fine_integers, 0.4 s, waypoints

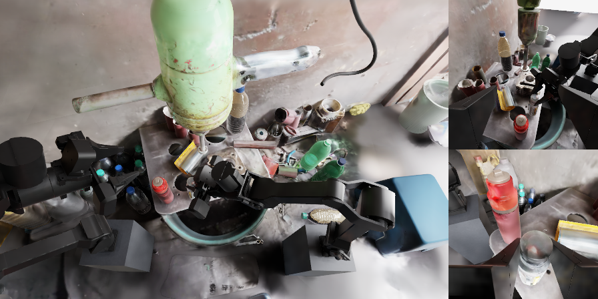R 158 92 119, 29 81 -51, 94 -34 0, 25. L 115 213 345, 55 -72 -43, -79 -61 1, 72. Camera -126 1 835, 50 -1 -87, 2 -100 2
15766,9218,11944,-18964,-13321,-10819,2533,11480,21289,34528,20806,-10094,13122,7223

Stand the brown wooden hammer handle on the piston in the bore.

15790,9148,11543,-18991,-13334,-10823,6004,11479,21289,34530,20794,-10112,13126,7227
